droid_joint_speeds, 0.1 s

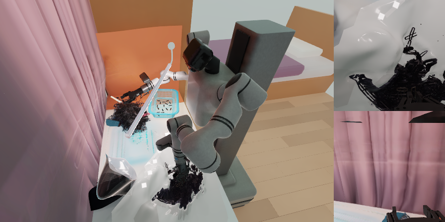R joints -12 119 -71 -73 -75 -45 80, 429 -322 137, 93 25 -27, 26 -97 -1, 62. L joints -48 -77 158 115 120 81 -198, 179 263 62, -7 21 -98, -91 -41 -2, 12. Camera 330 615 840, -15 -73 -67, -98 20 0

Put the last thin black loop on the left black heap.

[0.00, 0.00, 0.00, 0.00, 0.00, 0.00, 0.00, 0.00, -0.02, 0.09, -0.07, 0.07, -0.10, 0.01, 0.00, 0.59]
